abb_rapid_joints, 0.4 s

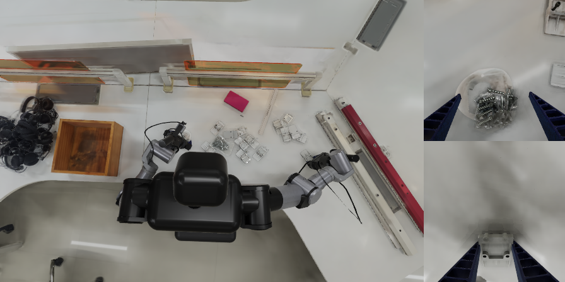R joints -14 -53 -34 -34 -50 77 -6, 208 -632 14, 9 5 -99, -61 79 -2, 44. L joints 2 22 -22 -126 15 76 88, 316 121 59, 46 -26 -85, -50 -87 0, 103. Camera 65 -55 1385, 17 1 -99, 3 -100 0
T_ROB_R: MoveAbsJ [-14.5,-53.0,-33.8,-34.3,-50.3,76.8,-5.7], vmax, fine, tool0;
T_ROB_R: g_MoveTo 44.4;
T_ROB_L: MoveAbsJ [1.9,22.2,-22.1,-126.5,14.9,76.3,88.4], vmax, fine, tool0;
T_ROB_L: g_MoveTo 103.4;

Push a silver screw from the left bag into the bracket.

T_ROB_R: MoveAbsJ [-14.5,-53.0,-33.8,-34.1,-50.3,76.7,-6.0], vmax, fine, tool0;
T_ROB_R: g_MoveTo 0.0;
T_ROB_L: g_MoveTo 102.8;
